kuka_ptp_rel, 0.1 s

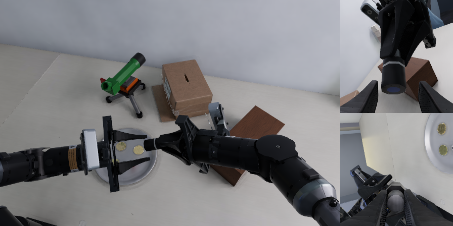R joints 20 83 -51 81 49 -12, 241 5 249, 13 90 -41, -12 -39 -91, 18. L joints -22 75 -18 52 -58 -2, 224 56 229, 45 -89 -9, -80 -36 -48, 43. Camera 1 -67 688, 58 15 -80, 25 -97 0

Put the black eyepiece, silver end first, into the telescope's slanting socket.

R: GRIP(10.8)
L: PTP_REL {A1 -0.83, A2 0.56, A3 -0.38, A4 -0.98, A5 0.28, A6 0.56}
L: GRIP(42.1)
